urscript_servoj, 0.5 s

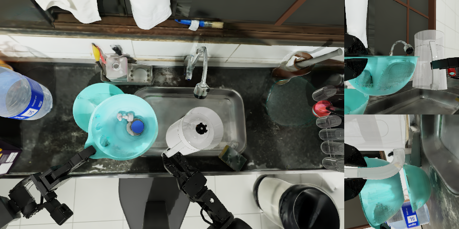R joints 52 -33 15 -144 164 1 -5, 267 -38 205, 76 64 -12, -61 77 21, 17. L joints 56 48 29 -121 -57 -42 27, 284 214 229, 62 -79 1, 0 -1 -100, 3. Camera 299 5 856, 16 -9 -98, -2 -100 9
servoj([0.9087, -0.5788, 0.2571, -2.5184, 2.8593, 0.0093, -0.0907]) # right
rq_move(213) # right
servoj([0.9812, 0.8459, 0.5049, -2.1100, -0.9895, -0.7266, 0.4758]) # left
rq_move(247) # left

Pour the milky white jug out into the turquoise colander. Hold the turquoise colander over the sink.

servoj([0.7487, -0.5298, 0.5077, -2.3434, 3.0251, 0.0743, -0.0059]) # right
rq_move(255) # right
servoj([0.9309, 0.9011, 0.5335, -1.9897, -0.9069, -0.7175, 0.4785]) # left
rq_move(255) # left
